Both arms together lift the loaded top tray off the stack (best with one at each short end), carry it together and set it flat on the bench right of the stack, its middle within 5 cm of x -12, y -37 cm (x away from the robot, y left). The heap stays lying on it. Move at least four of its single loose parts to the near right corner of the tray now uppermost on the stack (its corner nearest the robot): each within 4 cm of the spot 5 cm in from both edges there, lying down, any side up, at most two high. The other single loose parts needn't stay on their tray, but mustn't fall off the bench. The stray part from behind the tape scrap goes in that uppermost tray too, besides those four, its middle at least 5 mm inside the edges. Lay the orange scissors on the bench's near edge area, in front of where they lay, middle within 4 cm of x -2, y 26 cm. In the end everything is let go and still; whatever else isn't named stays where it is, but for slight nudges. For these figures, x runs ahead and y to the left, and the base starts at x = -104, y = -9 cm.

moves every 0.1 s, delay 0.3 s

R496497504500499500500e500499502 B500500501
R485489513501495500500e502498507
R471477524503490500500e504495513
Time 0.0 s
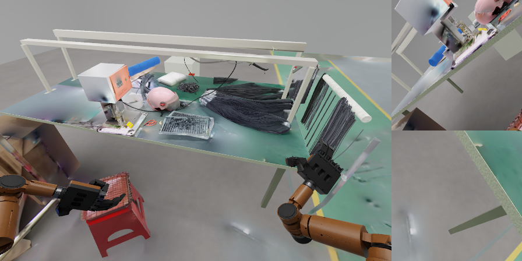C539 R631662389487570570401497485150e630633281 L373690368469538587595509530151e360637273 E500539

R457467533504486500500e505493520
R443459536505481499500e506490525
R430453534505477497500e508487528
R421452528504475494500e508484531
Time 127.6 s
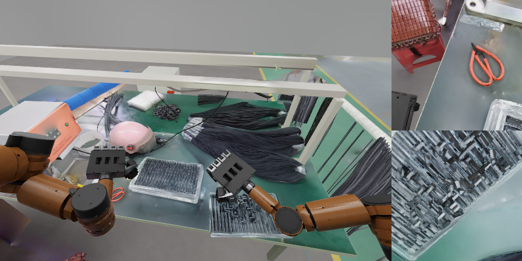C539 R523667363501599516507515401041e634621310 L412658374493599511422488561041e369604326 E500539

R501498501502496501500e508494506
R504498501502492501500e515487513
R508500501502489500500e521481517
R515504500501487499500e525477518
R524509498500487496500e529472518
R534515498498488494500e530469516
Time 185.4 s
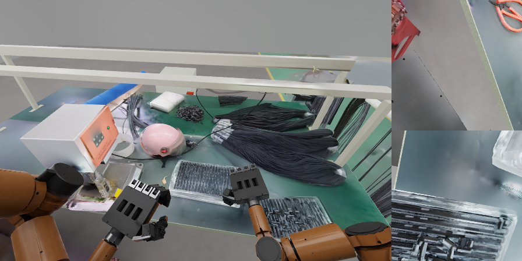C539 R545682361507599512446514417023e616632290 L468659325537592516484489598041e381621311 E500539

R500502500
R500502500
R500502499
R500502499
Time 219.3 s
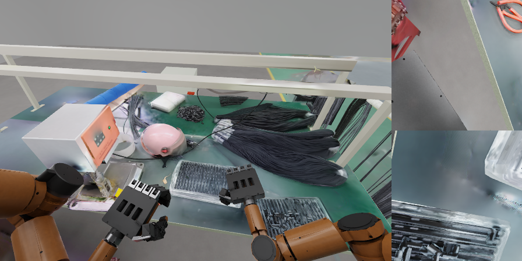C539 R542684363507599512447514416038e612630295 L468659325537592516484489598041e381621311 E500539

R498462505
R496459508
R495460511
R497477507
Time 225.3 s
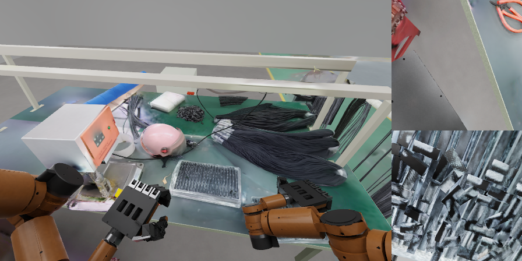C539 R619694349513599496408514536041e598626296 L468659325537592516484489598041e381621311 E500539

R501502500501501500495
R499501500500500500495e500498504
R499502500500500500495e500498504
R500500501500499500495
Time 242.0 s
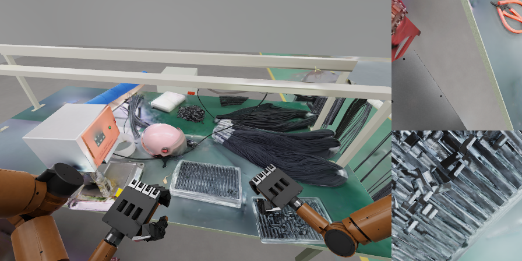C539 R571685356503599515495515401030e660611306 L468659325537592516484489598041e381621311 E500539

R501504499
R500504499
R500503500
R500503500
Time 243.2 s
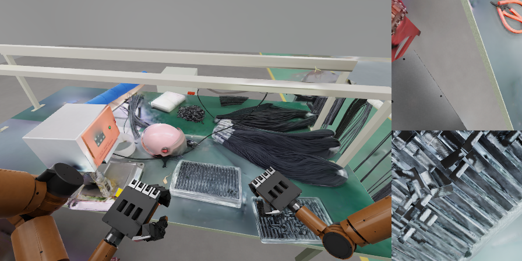C539 R571690355503599515495515401030e659613305 L468659325537592516484489598041e381621311 E500539

R500503500
R501502500
R501502499
R500501500
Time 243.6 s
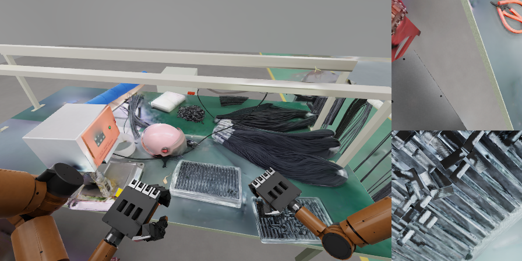C539 R571691355503599515495515401030e658613305 L468659325537592516484489598041e381621311 E500539

hold
hold
hold
R500504499
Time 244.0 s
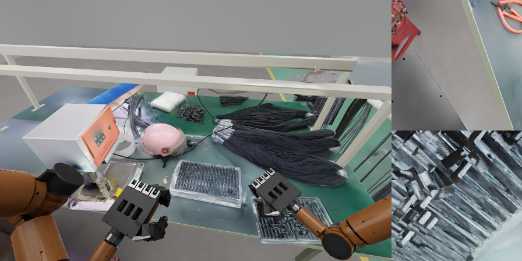C539 R572692355503599515495515401030e658614305 L468659325537592516484489598041e381621311 E500539

R499507499501500500500
R499505500
R500502500
R500502500
R500501497
R500500494
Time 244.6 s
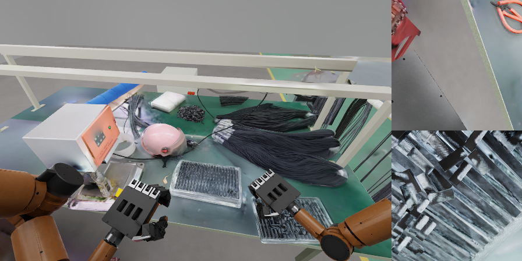C539 R571693355503599516495516401030e657615305 L468659325537592516484489598041e381621311 E500539

R500500494
R499501495
R499502498
R500502500
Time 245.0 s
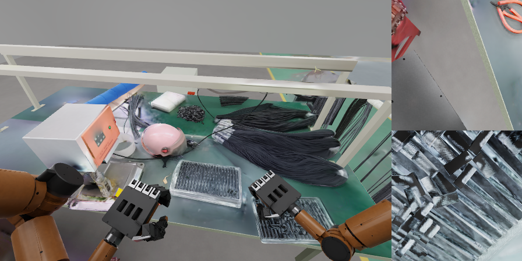C539 R571694354503599516495516401030e656615304 L468659325537592516484489598041e381621311 E500539

R500501501
R500500503
R501500503
R501500503
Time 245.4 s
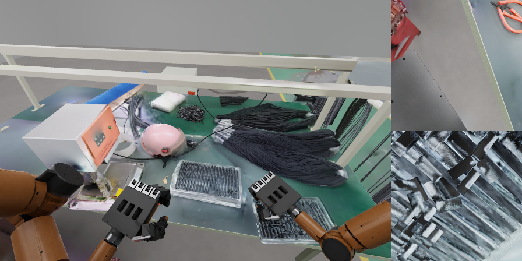C539 R571694353503599516495516401029e656615304 L468659325537592516484489598041e381621311 E500539

R500500503
R500500503
R500500503
R500500502
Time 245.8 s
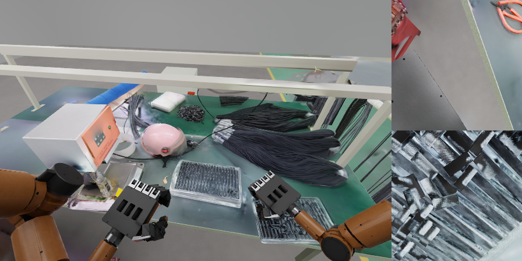C539 R571694354503599516495516401029e656615304 L468659325537592516484489598041e381621311 E500539

R500500502
R500501502
R501501502
R501502501500500500495
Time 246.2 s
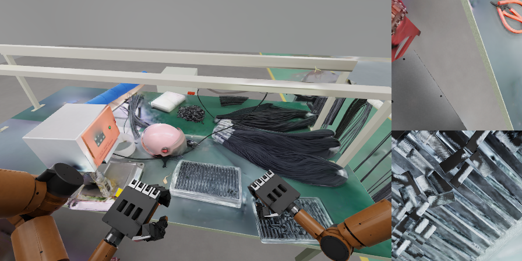C539 R571694355503599516495516401029e656615305 L468659325537592516484489598041e381621311 E500539

R500502500500500500495
R500502500500500500495
R500502500500500500495
R500502500500500500495
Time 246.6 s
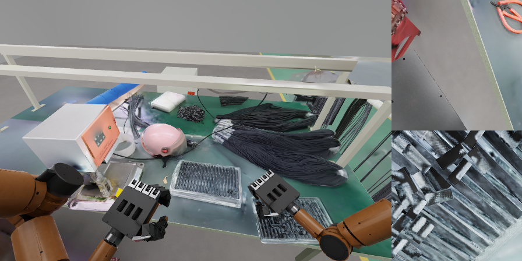C539 R571695356502599516495516401025e656615305 L468659325537592516484489598041e381621311 E500539

R500501500500500500495
hold
hold
hold
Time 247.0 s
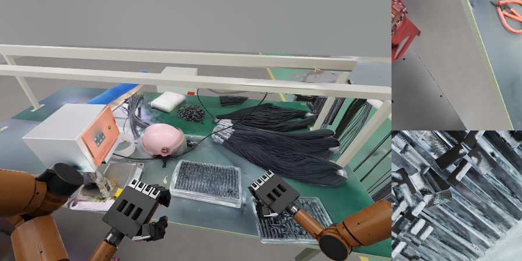C539 R571695356502599516494516401016e656615305 L468659325537592516484489598041e381621311 E500539

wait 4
R503500499500493500500
R505500499500485500500
R507500501501484499500
R507499501501484498500
R507499501501484499500
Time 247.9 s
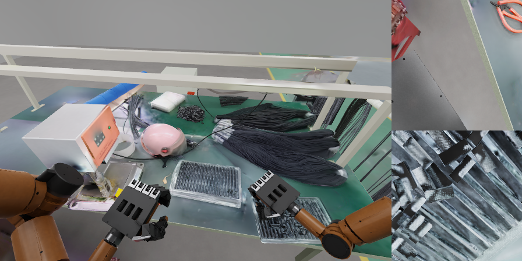C539 R571695355500599515503515401015e657613306 L468659325537592516484489598041e381621311 E500539

R507500502501484499500
R506500501501484499500
R506499502501484500500
R506500501501483499500
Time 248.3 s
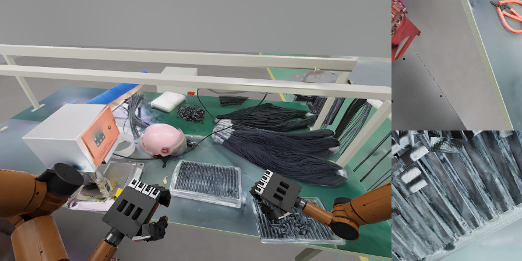C539 R574695354496599515528515405015e660605312 L468659325537592516484489598041e381621311 E500539

R506500501501484499500
R503500502501492499500
R500501502
R500499500500500500515
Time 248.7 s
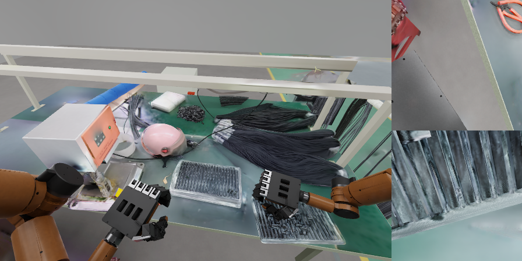C539 R576695353493599514552515416015e659601317 L468659325537592516484489598041e381621311 E500539

R500498500500500500515
R500493500500500500505
R500489500
R500483501500507500510
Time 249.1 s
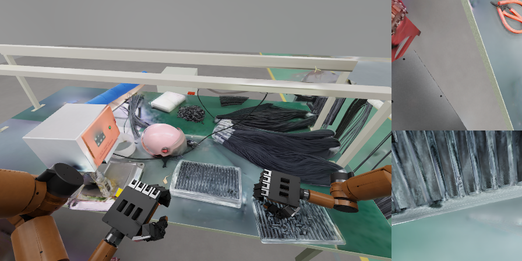C539 R576695354493599514555516418023e658600319 L468659325537592516484489598041e381621311 E500539

R500479502500515500511
R501486500499517501500
R501494498499517501500
R500497497499517501500
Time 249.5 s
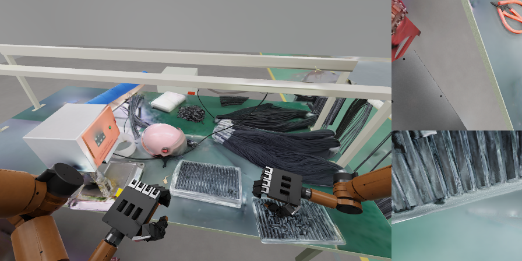C539 R576689354495599515549516414040e663596318 L468659325537592516484489598041e381621311 E500539

R499498497498517501500
R499498497499517501500
R498497497499516502500
R498498497498516502500
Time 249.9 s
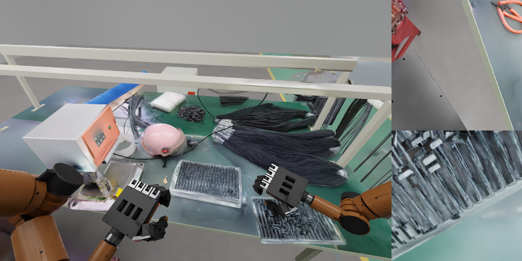C539 R577686355498599516523516404041e667599312 L468659325537592516484489598041e381621311 E500539

R499498498499517501500
R498498497499517501500
R497498497499517501500
R497497498499516501500
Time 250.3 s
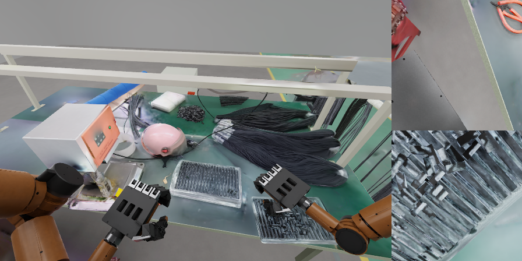C539 R577685355501599516500516401041e665606307 L468659325537592516484489598041e381621311 E500539

R497497498499516501500
R498497498500517501500
R497497498500517502500
R497497499499516502500
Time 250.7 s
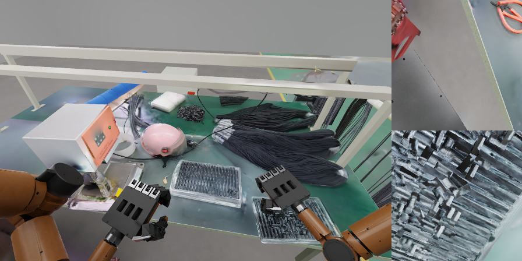C539 R577683355506599515471516406041e656617302 L468659325537592516484489598041e381621311 E500539

R497497499499516501500
R497496499500517501500
R497496499500517501500
R497496499499516501500
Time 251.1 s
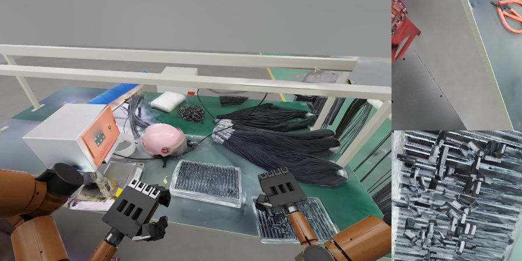C539 R577681355508599513447515417042e644625297 L468659325537592516484489598041e381621311 E500539

R497496500500516501500
R498498500500509501500
R498499499
R500500500
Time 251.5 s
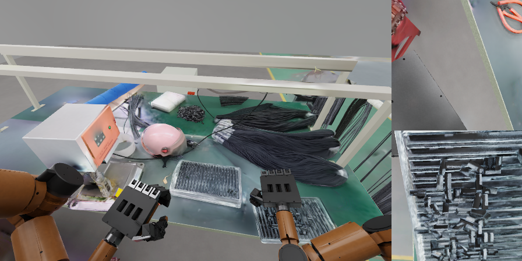C539 R577680354510599510429514432041e630630294 L468659325537592516484489598041e381621311 E500539

hold
hold
hold
R500504499500502500500e495501499
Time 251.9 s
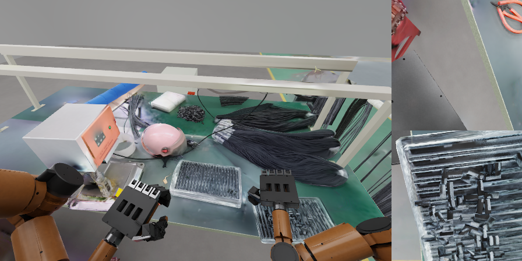C539 R576679354510599510423514437041e625631293 L468659325537592516484489598041e381621311 E500539

R500513497499506500500e485502495
R500520495499509500500e475504490
R500522492500511500500e468503486
R501519490500512499500e467502485
R502512490500511499500e471500487
R501506493501507500500e482499492
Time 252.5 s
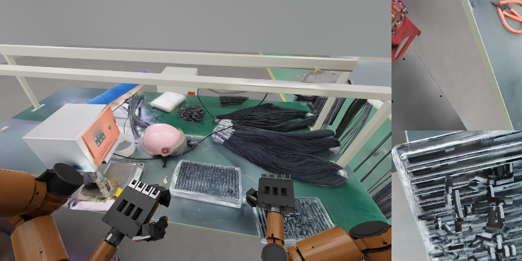C539 R577686353511599508417513446041e618632290 L468659325537592516484489598041e381621311 E500539

R500502498e493500497
hold
hold
hold
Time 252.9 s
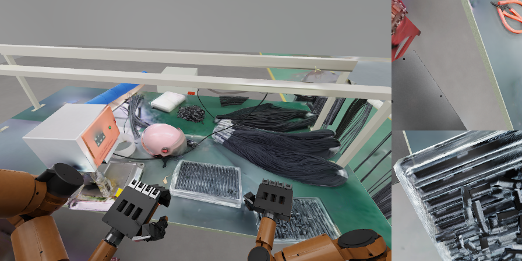C539 R578691350512599507410514458041e607632285 L468659325537592516484489598041e381621311 E500539

hold
R500502499
R500504499
R500504499
R500503499
R500503500
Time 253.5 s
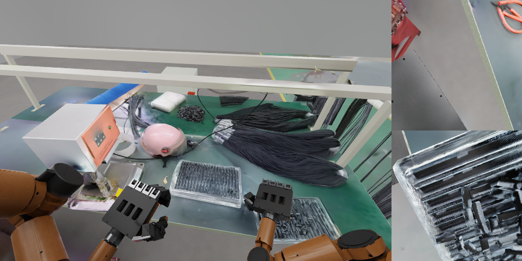C539 R578692350512599507410514458041e607632285 L468659325537592516484489598041e381621311 E500539

R500503500
hold
R501501500
R502501501
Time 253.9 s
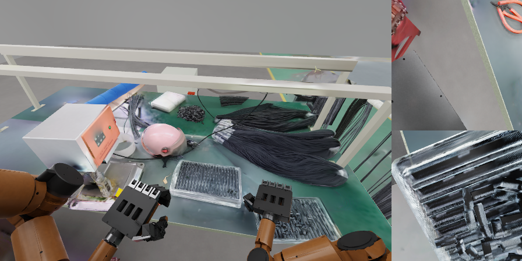C539 R578693349512599507410514458041e606633284 L468659325537592516484489598041e381621311 E500539

R502501501
R502501501
R502500501
R502500501
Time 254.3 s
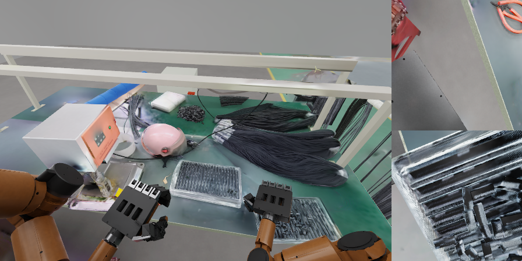C539 R578694349512599507410514458041e606633284 L468659325537592516484489598041e381621311 E500539

R502501501
hold
R501501500
R501502500500500500495
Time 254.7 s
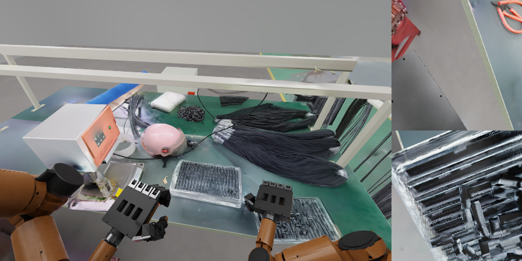C539 R579694350512599507410514458041e607633284 L468659325537592516484489598041e381621311 E500539

R501502500500500500495
R501502500499500500495
R500502500499500500495
R500501500500500500495
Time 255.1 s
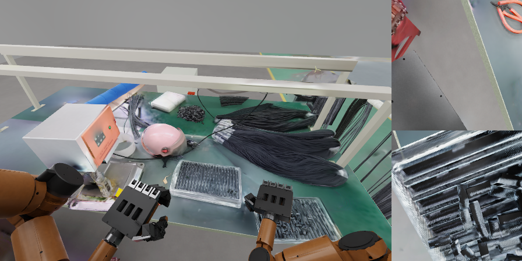C539 R579694350512599507410514458036e607633284 L468659325537592516484489598041e381621311 E500539

R501500500500500500495
R501500500500500500495
hold
hold
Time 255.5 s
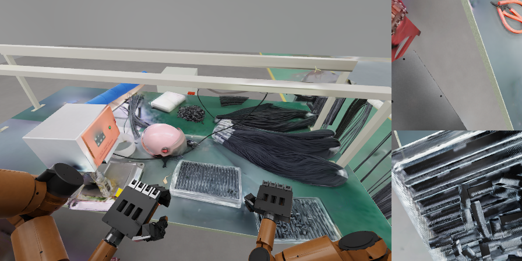C539 R579695350512599506410514458029e607633284 L468659325537592516484489598041e381621311 E500539

hold
hold
hold
R500497500
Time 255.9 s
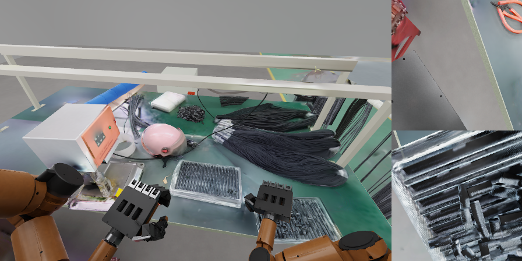C539 R579695350512599506410513458023e607633284 L468659325537592516484489598041e381621311 E500539

R500494501501500499500
R500492501
R500489500
R498482502500497501500
R495477504500493501500
R494479506500490500500
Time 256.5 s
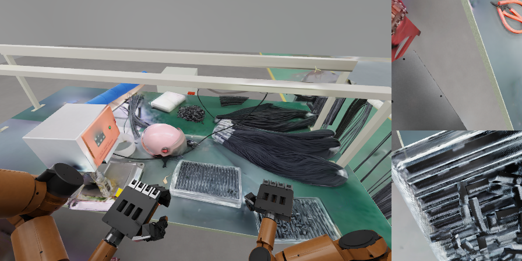C539 R579692350513599507411515458023e609633285 L468659325537592516484489598041e381621311 E500539

R492483507500488500500
R490487508500486500500
R489489509500486500500
R495494506501493500500e513499502
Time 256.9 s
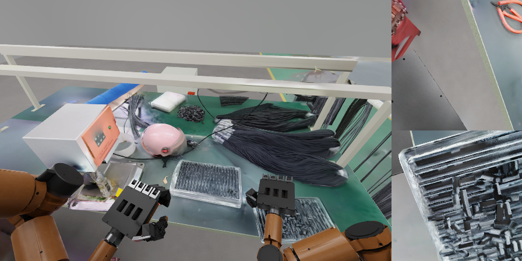C539 R577683352512599508416514447023e617632291 L468659325537592516484489598041e381621311 E500539

R500498502e504502496
hold
hold
hold
